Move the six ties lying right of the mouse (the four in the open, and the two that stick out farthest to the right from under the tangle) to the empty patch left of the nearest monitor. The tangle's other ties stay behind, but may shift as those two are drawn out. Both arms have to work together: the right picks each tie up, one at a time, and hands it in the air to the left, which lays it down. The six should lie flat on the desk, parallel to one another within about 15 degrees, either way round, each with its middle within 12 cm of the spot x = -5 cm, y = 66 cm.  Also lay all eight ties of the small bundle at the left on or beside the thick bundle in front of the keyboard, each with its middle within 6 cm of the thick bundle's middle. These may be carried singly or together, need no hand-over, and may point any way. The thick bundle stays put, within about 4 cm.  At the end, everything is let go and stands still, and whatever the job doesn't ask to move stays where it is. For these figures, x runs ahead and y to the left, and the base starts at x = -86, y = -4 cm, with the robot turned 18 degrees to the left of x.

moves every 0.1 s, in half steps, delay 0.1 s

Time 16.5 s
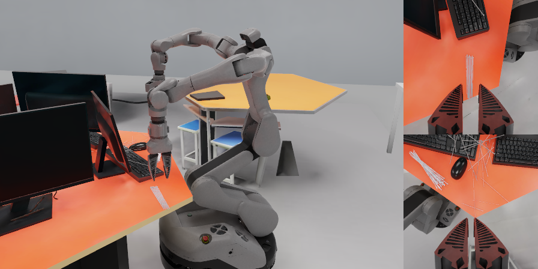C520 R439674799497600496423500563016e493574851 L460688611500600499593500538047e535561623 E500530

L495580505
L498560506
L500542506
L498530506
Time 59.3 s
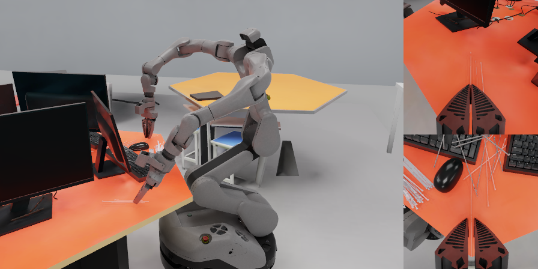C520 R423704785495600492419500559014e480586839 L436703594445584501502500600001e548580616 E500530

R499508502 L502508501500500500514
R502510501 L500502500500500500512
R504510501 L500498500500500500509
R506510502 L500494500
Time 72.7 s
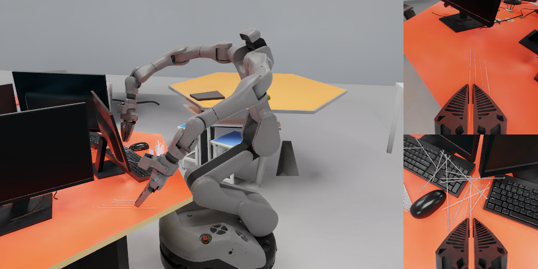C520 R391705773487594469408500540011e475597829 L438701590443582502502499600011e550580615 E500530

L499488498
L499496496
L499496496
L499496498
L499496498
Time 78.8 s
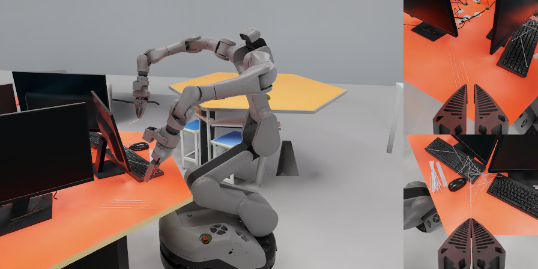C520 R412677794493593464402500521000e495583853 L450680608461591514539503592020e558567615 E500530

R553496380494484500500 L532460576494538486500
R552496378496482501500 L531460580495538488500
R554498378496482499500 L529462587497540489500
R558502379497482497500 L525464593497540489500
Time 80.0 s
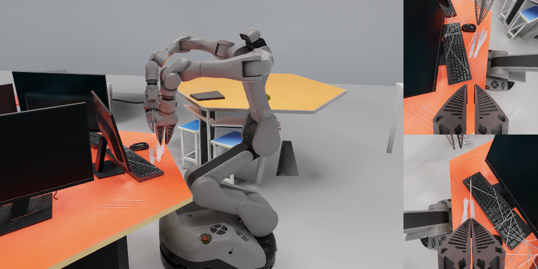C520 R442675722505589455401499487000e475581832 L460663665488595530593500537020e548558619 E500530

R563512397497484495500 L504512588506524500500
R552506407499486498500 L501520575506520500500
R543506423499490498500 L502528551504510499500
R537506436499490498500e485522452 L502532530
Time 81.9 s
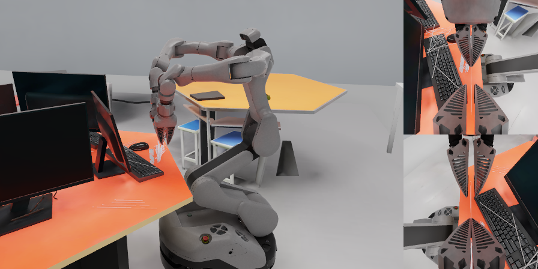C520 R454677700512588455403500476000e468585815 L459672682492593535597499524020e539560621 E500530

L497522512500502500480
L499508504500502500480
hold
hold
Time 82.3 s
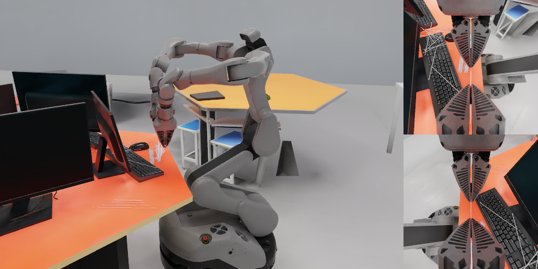C520 R454677700512589455403500476000e468585815 L459676684492593535597499524001e537562622 E500530

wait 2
R500500500500500500517
R500498500500500500517
R496480513500502500513 L503504476499496502500
R490460526 L507508454498492499500
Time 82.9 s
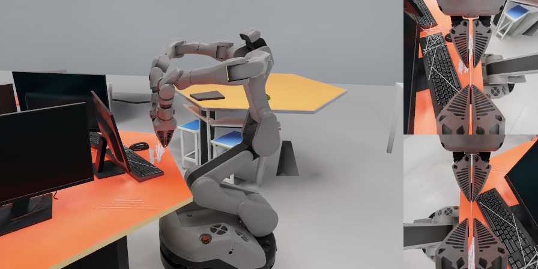C520 R455676701512588455403501476015e468584817 L459677682492593535597499524001e538562621 E500530

R461468562504514501500 L514514417496486499500
R440488593506524502500 L516514388496484499500
R428508614510532501500 L519516370496480499500
R426518620510536501500 L520516366496478499500
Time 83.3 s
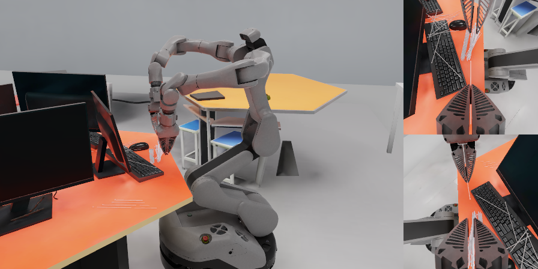C520 R447673717507590457401503490015e472583826 L463681662490594532594499534001e546564618 E500530

R425520622510536501500e533520557 L516518365498476499500
R427520623511534499500e533522551 L512518364498474501500
R432530626511534497500 L499522365498468501500
R429526625511536499500 L488526368499462502500
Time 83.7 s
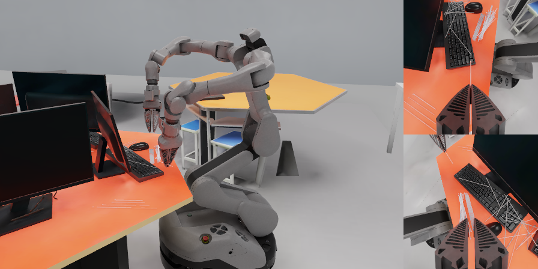C520 R433677740498593463401504514015e478585836 L464684635484595527586500551001e554567615 E500530

R428526627513536499500 L469526377501456504500
R430528628513536498500 L454524385503450505500
R431526624511536499500 L443524402505448506500
R429526625511536499500 L437524415504448507500e463526506
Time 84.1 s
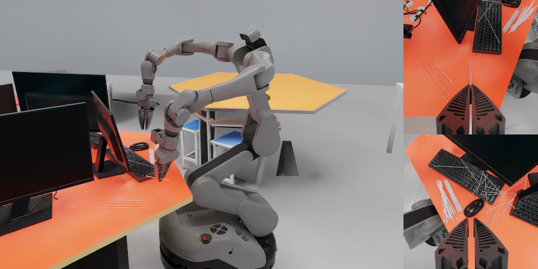C520 R419681764491595471408503538015e482587841 L455689611472594521564501577001e551570616 E500530

R432538614511532497500 L434522427504450507500e458528509
R432546599511530499500 L440534435505450504500
R447562545509520498500 L433528437505450506500
R459576499504510499500 L428524440507450506500
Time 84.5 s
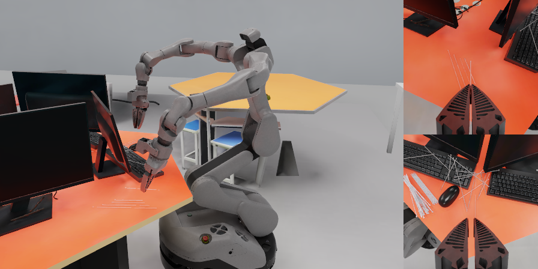C520 R406690783487597480418501557015e482589840 L440692596460591511532502595001e542575619 E500530

R475568478 L433532443507452506500
R486554483 L434540448505454506500
R492538491 L464548473503474503500
R495528496 L490552499502492501500
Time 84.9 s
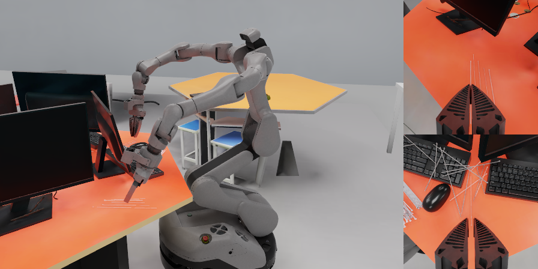C520 R403701780487597480418501557015e479594836 L428699585454589501503500600001e530580624 E500530

R496516499 L497530503
R496506501 L497508503
R496502501 L494498505
R496502501 L494498505
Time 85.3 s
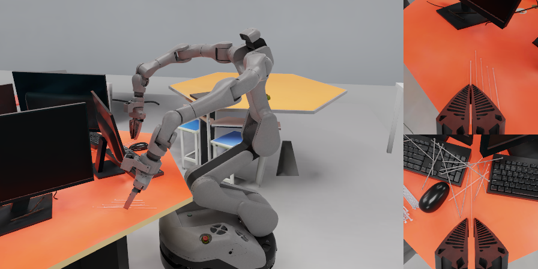C520 R403703780488597480418501557015e478595835 L428703585454589501502500600001e528584626 E500530

R496500501 L494498505
R496500501 L497496503
R496500501 L497498503
hold
hold
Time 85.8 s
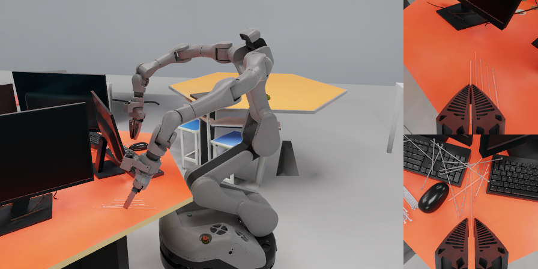C520 R402703779487597480418501557015e478595835 L427703585454589501502499600001e527584626 E500530

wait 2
R500504500502498501495 L500504500
R500508500502498501495 L500510500
R499508502 L500508500500500500514
R499510504 L499504502500500500512
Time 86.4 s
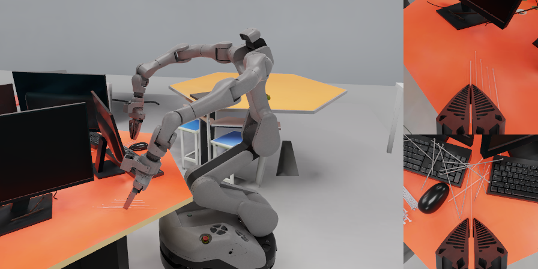C520 R402704779487597481418500557011e478595834 L427704585454589501502500600003e527584626 E500530

R501508504 L499498502500500500508
R503508503 L500494500
R503506503 L501482498
R501506502 L501472496
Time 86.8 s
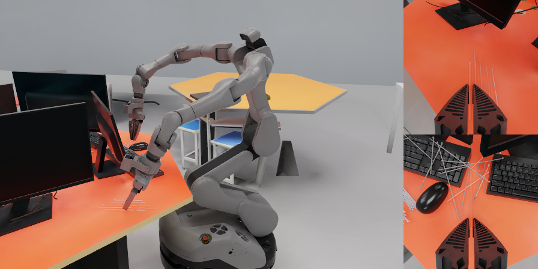C520 R402704779487597481418500557011e478595834 L427703586453589502502499600011e527584626 E500530

R501504502 L501478496
R501504502 L501490496
R503504503 L501498496
R503504503
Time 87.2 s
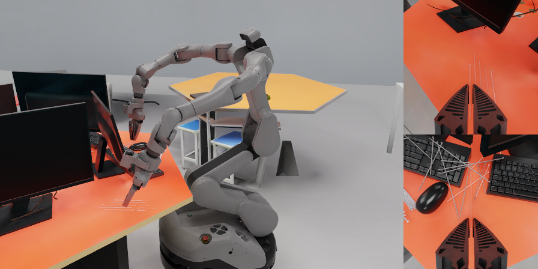C520 R402705779487597481418500557011e478596834 L427700586453588502502499600011e529582625 E500530

hold
hold
hold
hold
hold
R499502502
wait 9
R500502500498500499489
R500502500498500499489
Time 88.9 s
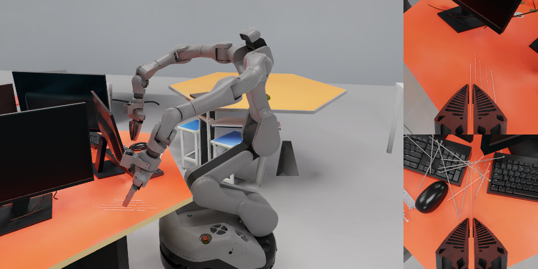C520 R402705779487597481417500556000e478596834 L427700585453588502502499600011e529582625 E500530

hold
hold
R501488502506500495500
R503474503510500493500
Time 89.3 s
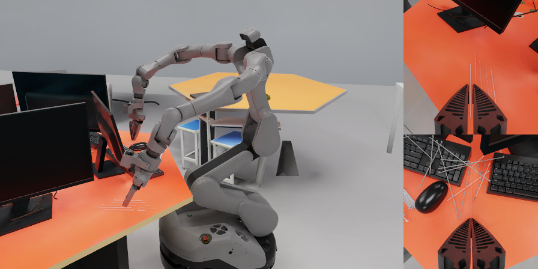C520 R403705780488598482418501557000e477595833 L427700585453588502502499600011e529582625 E500530

R499458502515498492500
R496448499517498490500
R499446504518500488500
R504446509520500489500
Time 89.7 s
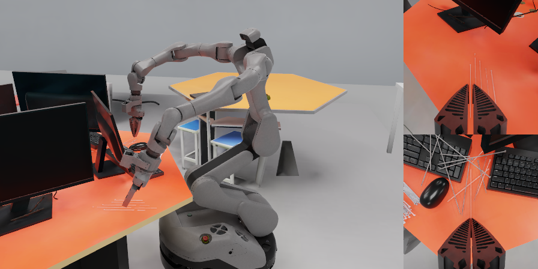C520 R404699782496600492417501556000e473591826 L427700585453588502502499600011e529582625 E500530

R511452520517500490500
R516458525513498491500
R522470540507500496500e503460518
R527480545e516462544
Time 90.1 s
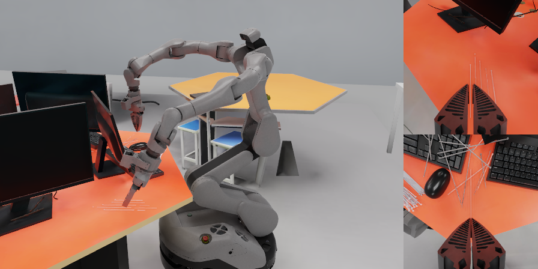C520 R410693790505600505417501556000e470585822 L427700585453588502502499600011e529582625 E500530

R527482550
R531486553
R528490546
R522492538
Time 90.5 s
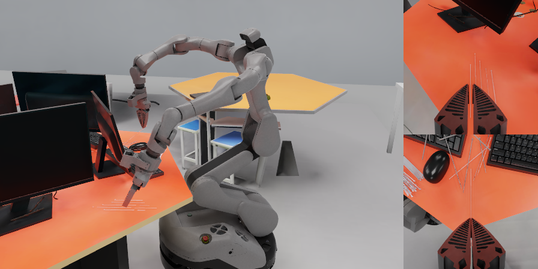C520 R418692801505600505417501556000e475581832 L427700585453588502502499600011e529582625 E500530

R507492521
R498492506e501484502
R494492498e497486495
R486486490
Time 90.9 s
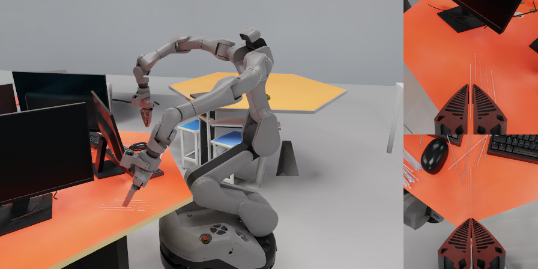C520 R420692805505600505418501557000e478580836 L427700585453588502502499600011e529582625 E500530

R490490491
R490492491
R493494496
R495496496
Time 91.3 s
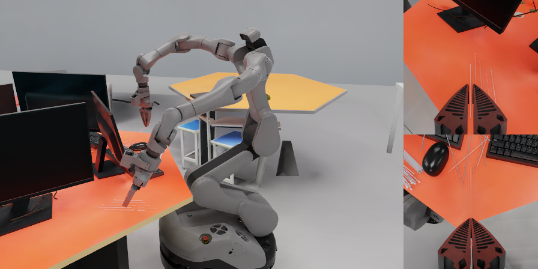C520 R419691804504600505418501557000e478579836 L427700585453588502502499600011e529582625 E500530

hold
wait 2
R501486502493496504500 L500478500500500500510
R505474506487492509500 L502458501500500500510
R511452513475488514500 L522440525497514495506
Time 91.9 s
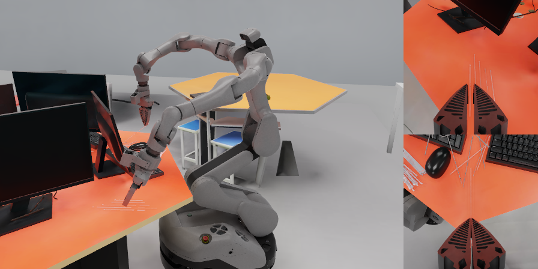C520 R418688804500600500416500554000e483579842 L427696586454589502502499600019e531579623 E500530

R513434514463484519500 L542430550496528493500
R520436468461478518500 L556430572496538491500
R531446422466476515500 L565438583495542488500
R540472391479474508500 L568442590495544488500
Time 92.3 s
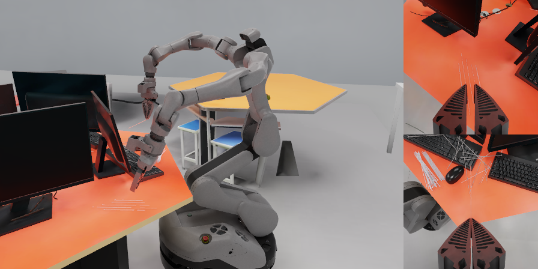C520 R422677798491597477408501540000e497580854 L439685599463592509528502596020e541570619 E500530

R544494377489476503500 L568442590497546489500
R546502370494476500500 L564444595496546491500
R552510371496474499500 L559444600496546493500e546482490
R551512373496474499500 L550448608500546494500e535488493
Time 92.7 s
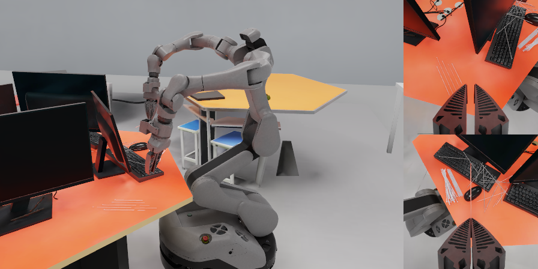C520 R430675772493595468403501524000e494578852 L452674618475595516558502581020e550564617 E500530

R552512371496474499500 L548458614502544494500
R553512372496474499500 L537464619501544496500
R556514370497474497500 L527466622502544499500
R555514372497474497500 L514472627506544502500
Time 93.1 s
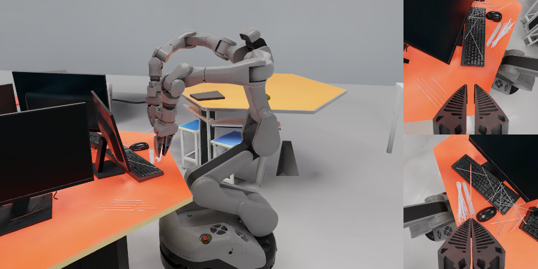C520 R439675745498593464400501507000e483575842 L460666642484596523580499560020e553561616 E500530

R551514373496474499500 L504478630508542502500
R552514371494474498500 L501480634507540504500
R553514372494474498500e450524413 L500480637509540505500
R550514385496478499500e460528416 L499498618510534503500
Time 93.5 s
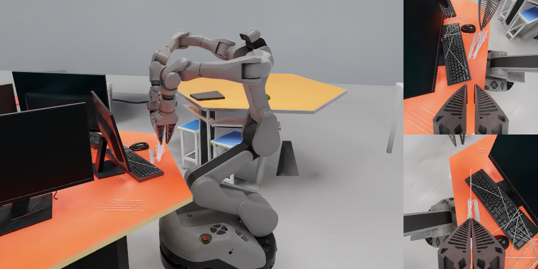C520 R447674718504591459401500488000e472574826 L460662667489594531594500535020e548560618 E500530

R548522406499480498500 L500516600508526502500
R537516423501484498500 L502530565504514499500
R531510434499486498500 L504536538502506499500
R521508464499492498500 L505522520
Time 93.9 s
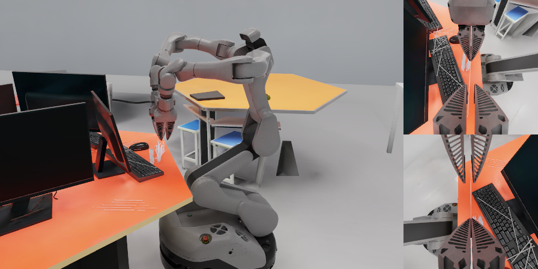C520 R453676702509591459402500478000e467577814 L459665679491594534597500525020e542560620 E500530

R511508491 L507508512
R506506502 L507504510
R504506501 L507504510
R504506501 L508502509
R506504502 L508502509
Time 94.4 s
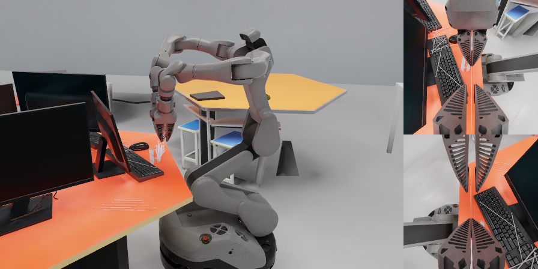C520 R454677699510591459403500476000e466577811 L459667680491594534597500524020e541561620 E500530

R504502501 L505502506
L503502503
hold
hold
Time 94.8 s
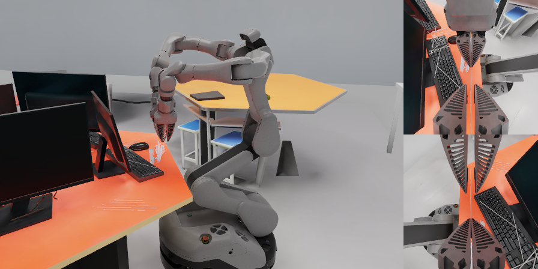C520 R455677699511591459403500476000e466577811 L460667681492593535597500524020e541561620 E500530

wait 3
L498516506
L497534512
L498540516
L498538516
L498522508500500500480
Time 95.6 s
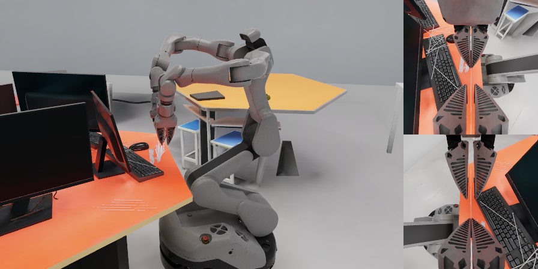C520 R455677699511591459403500476000e466578811 L459674683492593535597500524020e539563621 E500530

L499508502500500500480
hold
hold
hold
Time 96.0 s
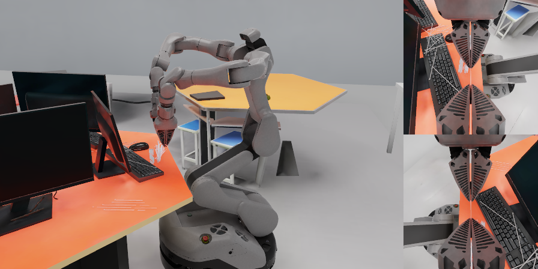C520 R455677699511591459403500476000e466577811 L459675684492593535597500524001e538564621 E500530

hold
R500500500500500500517
R500498500500500500517
R497482510502500501513 L502504480498498499500
R494464519 L506506458498494499500
R484460548505504504500 L512512420498488499500
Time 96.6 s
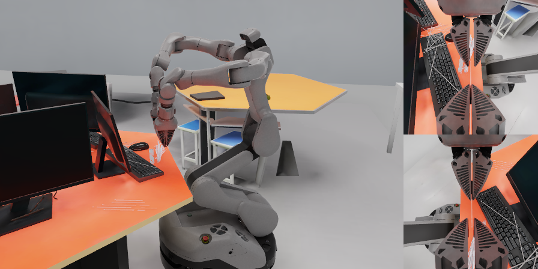C520 R455674702511591460403501476015e467576813 L460676681492593535597499526001e541565620 E500530

R479468573510506503500 L514514394496484499500
R479484588514506502500 L516516378496482499500
R475494588515506504500 L516514371496482499500
R477496589515506504500e514494537 L517516368496480499500
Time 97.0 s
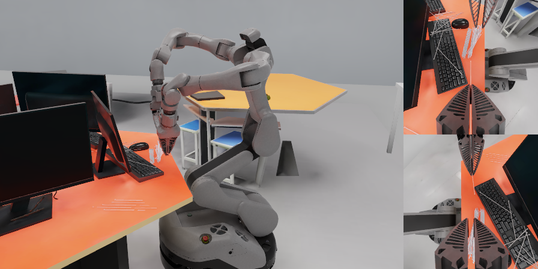C520 R453671715509594466402502479015e469572819 L463679662490594532594498535001e548566617 E500530

R477496589515508504500e514498537 L515518369496478501500
R479498588515508504500 L506520371496474501500
R480498590515506504500 L500522371498470499500
R478496590515506504500 L483524372499466502500
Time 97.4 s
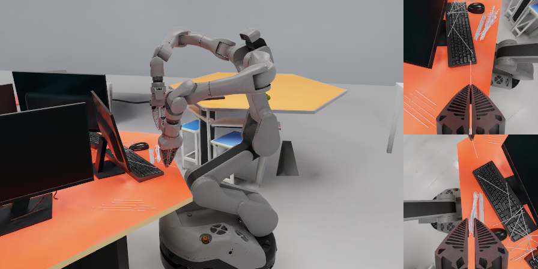C520 R448672736505597478401501483015e472570826 L464683633483595527585500552001e556568615 E500530

R477496587516508502500 L470526379501460504500
R478496585513508504500 L452524393502456507500
R478496583513506504500 L441524402504454507500
R483494566512506503500 L434524412504454507500
